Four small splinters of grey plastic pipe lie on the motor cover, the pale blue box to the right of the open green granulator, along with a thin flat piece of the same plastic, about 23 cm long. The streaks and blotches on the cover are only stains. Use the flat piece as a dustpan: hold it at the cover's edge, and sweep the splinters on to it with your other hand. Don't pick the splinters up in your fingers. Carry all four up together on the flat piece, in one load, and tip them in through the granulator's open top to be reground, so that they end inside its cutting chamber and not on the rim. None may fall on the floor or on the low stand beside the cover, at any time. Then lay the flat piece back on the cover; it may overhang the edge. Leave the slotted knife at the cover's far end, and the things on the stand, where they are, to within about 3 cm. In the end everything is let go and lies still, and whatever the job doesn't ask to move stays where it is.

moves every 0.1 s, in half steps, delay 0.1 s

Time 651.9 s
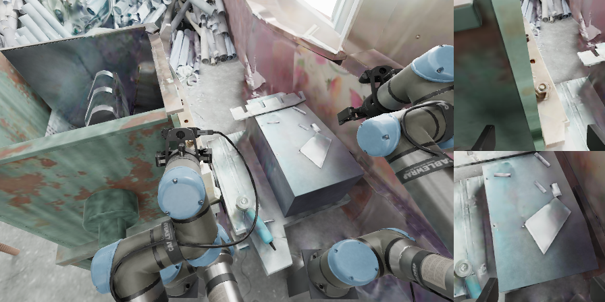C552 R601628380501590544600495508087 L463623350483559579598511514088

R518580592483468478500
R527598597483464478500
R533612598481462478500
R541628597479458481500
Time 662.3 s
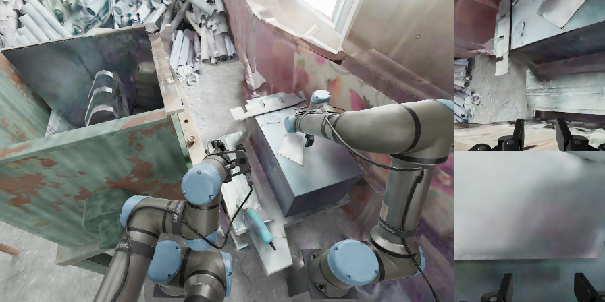C552 R603723439507600504521494598062 L494645359518568572527567431035

hold
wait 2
R500504500 L501502504504502503500
R500508502 L503504510507502507500
R502516502 L506510513510504511500
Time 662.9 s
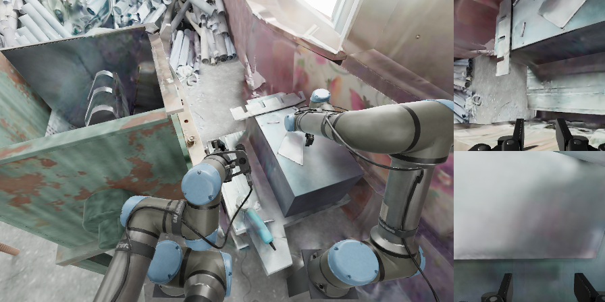C552 R603723439507600504521494598062 L494644359517567573526568431035

R502522502 L506512513508504511500
R502520502 L504512514508504511500
R502516500 L504510514508504511500
R496508497 L506512513508502511500
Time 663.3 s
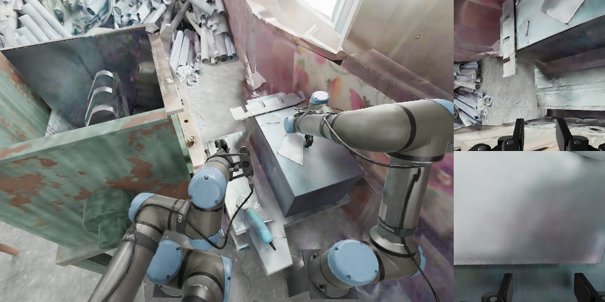C552 R603726440507600504521494598062 L495646362515564576519573435035

R489506493 L506512513508504511500
R479504491500496500500 L506512513508504511500
R473500494 L506510513508504511500
R469498492500492500500 L508512511508502511500
